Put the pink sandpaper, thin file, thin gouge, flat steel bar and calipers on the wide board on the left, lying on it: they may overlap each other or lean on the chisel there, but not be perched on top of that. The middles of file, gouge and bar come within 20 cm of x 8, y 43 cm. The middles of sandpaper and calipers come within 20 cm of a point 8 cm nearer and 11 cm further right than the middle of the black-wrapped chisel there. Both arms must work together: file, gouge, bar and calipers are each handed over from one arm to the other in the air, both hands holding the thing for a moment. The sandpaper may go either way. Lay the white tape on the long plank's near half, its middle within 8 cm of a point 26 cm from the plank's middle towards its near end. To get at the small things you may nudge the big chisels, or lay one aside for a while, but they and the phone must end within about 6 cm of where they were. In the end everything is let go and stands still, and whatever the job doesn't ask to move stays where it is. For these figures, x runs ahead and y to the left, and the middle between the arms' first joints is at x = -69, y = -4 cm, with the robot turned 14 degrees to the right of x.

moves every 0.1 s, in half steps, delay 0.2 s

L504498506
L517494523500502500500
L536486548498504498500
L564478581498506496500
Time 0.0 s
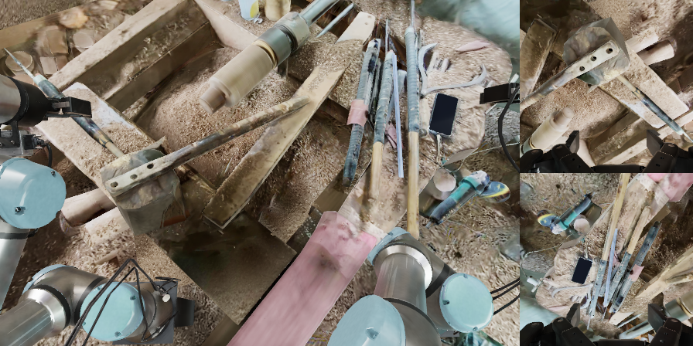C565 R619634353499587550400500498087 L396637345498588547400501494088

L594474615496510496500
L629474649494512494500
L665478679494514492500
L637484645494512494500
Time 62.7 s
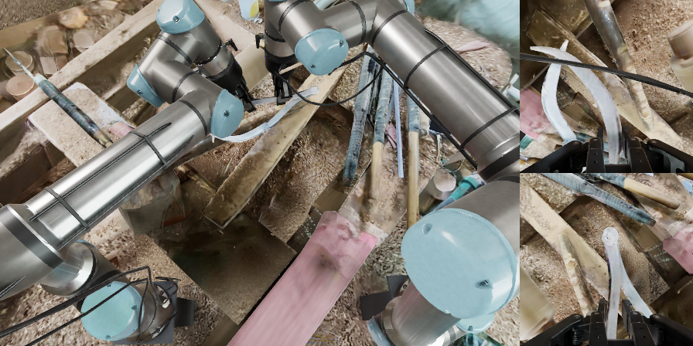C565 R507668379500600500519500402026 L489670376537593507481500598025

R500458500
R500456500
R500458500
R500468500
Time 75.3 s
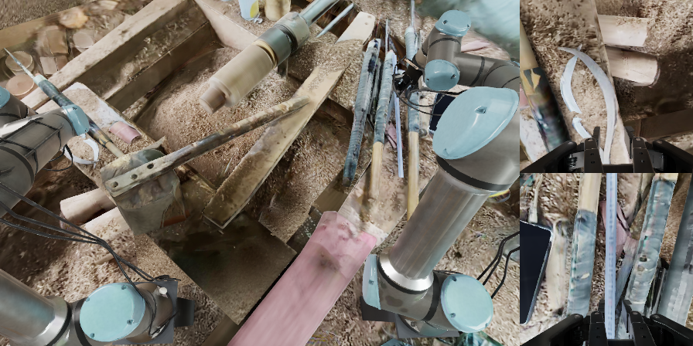C565 R616723426499600509400498507026 L323722380484597520422500438035

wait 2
R500528500
R500574500500502500500
R500598500
R500586500
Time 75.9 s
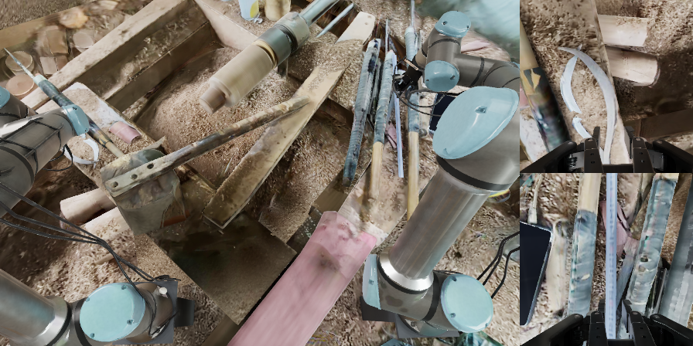C565 R617724426499600509400499508026 L323722380484597520422500438035

R500562500
R500536500
R500518500
R500506500
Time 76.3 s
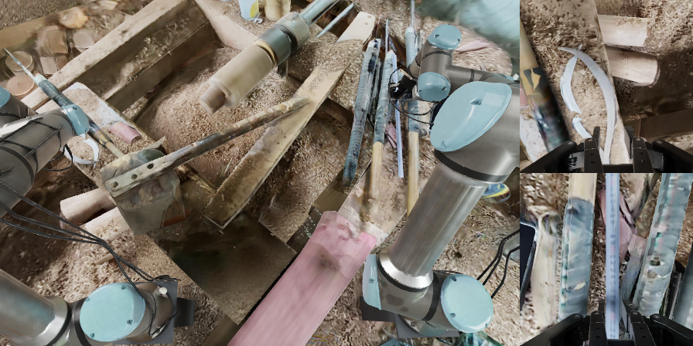C565 R617733426499600509400499509026 L323722380484597520422500438035

hold
R500494500
R500492500
R500492500
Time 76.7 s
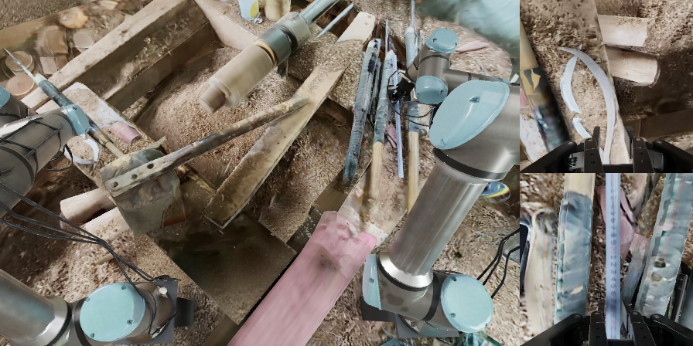C565 R617736426499600509400499509026 L323722380484597520422500438035

R500492500
R500492500
R500492502
R500492502
R500494502
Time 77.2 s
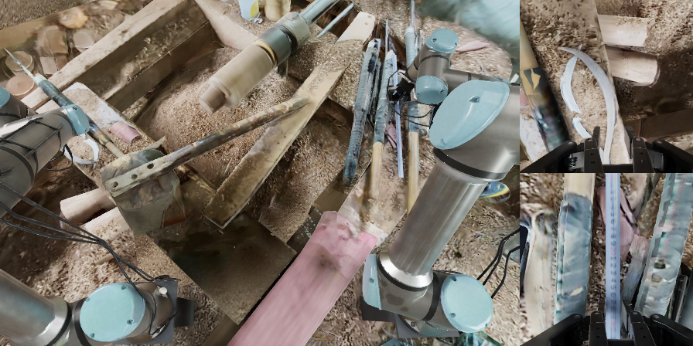C565 R617736425499600508400499509026 L323722380484597520422500438035

hold
hold
hold
hold
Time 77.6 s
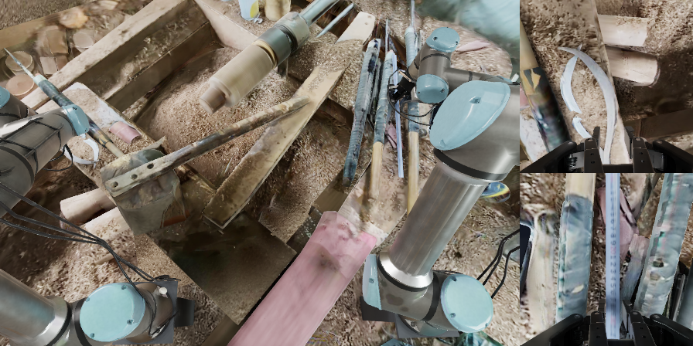C565 R617735426499600509400499509026 L323722380484597520422500438035

hold
R500506500
R500508500
R500510500
R500512498
R500514498
R500514498
R500514498
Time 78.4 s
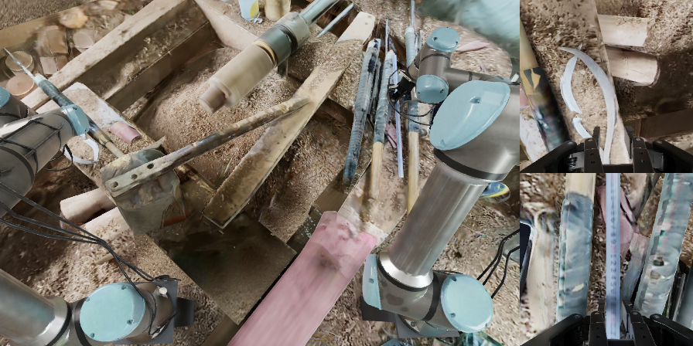C565 R617735426500600509400499509026 L323722380484597520422500438035

R500514498
R500514498
R500514498
R500514496
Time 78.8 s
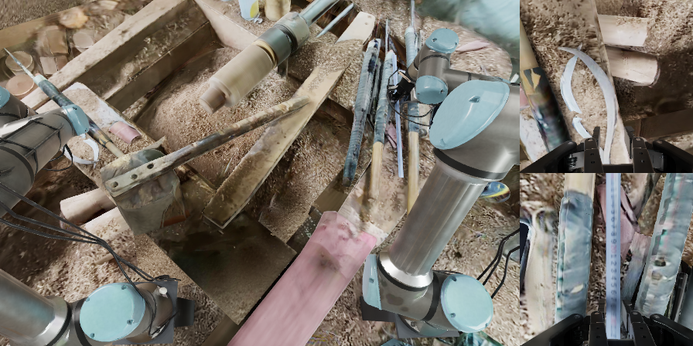C565 R617736426500600509400499509026 L323722380484597520422500438035

R500516496
R500514496
R500512498
R500510498
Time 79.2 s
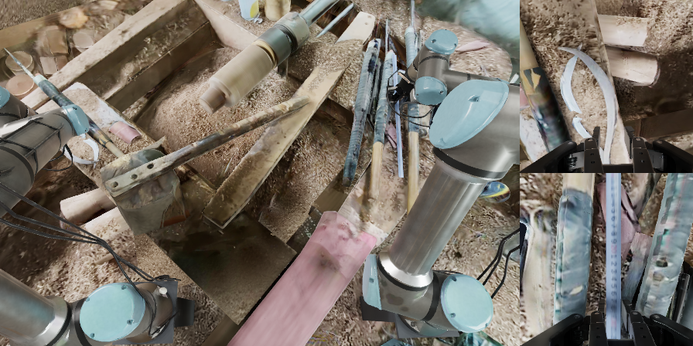C565 R617737426500600509400499509026 L323722380484597520422500438035

R500508498
R500508498
R500506498
R500506498
R500504498
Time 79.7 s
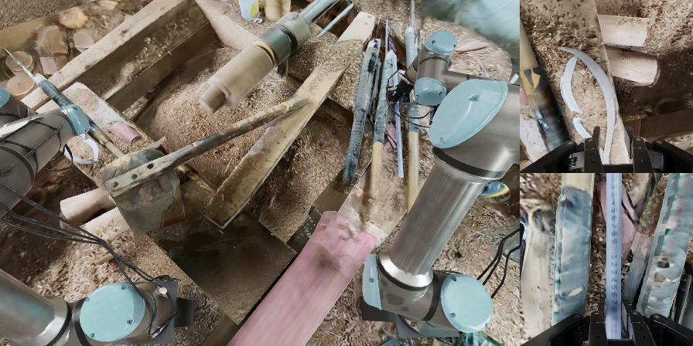C565 R617738426500600509400499509026 L323721380484597520422500438035

hold
hold
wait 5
R500500500500502500474
R500500500500502500474
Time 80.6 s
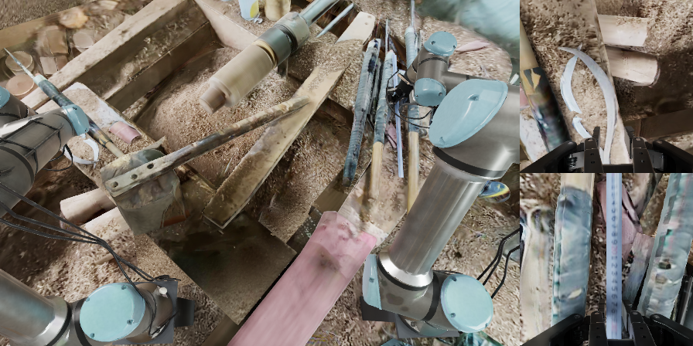C565 R617739426499600509400499509026 L323721380484597520422500438035

R500500500500502500474
hold
R500500500500500500480
R500500500500500500480
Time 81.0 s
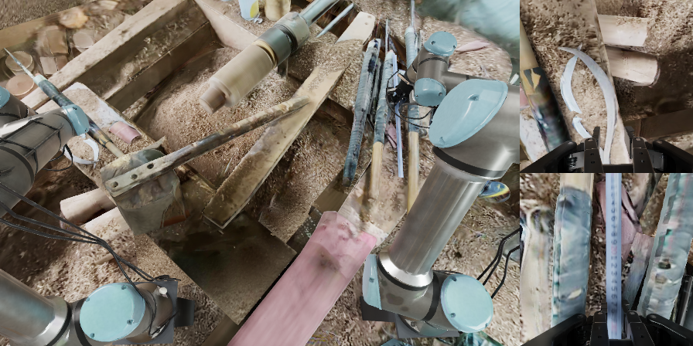C565 R617739426499600509400499509019 L323721380484597520422500438035

R500500500500500500480
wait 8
R500496500500506500490
R500490500500512500490
R500478500500512500490
R500466500500510500490
R500462502
